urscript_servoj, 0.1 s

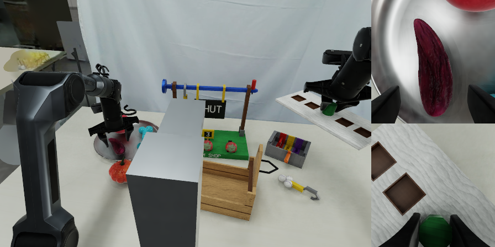R joints -27 95 -88 -3 59 6, 422 -289 264, 50 -5 -87, -9 -100 0, 26. L joints 2 117 -81 7 52 -37, 413 349 58, 13 11 -99, 64 -77 0, 65. Camera -176 -22 566, 81 17 -56, 20 -98 0
servoj([-0.4654, 1.6652, -1.5420, -0.0565, 1.0271, 0.1043]) # right
rq_move(189) # right
servoj([0.0359, 2.0364, -1.4117, 0.1160, 0.9084, -0.6387]) # left
rq_move(88) # left

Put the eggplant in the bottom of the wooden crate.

rq_move(222) # right
servoj([0.0405, 2.1010, -1.3841, 0.1240, 0.8135, -0.6298]) # left
rq_move(86) # left
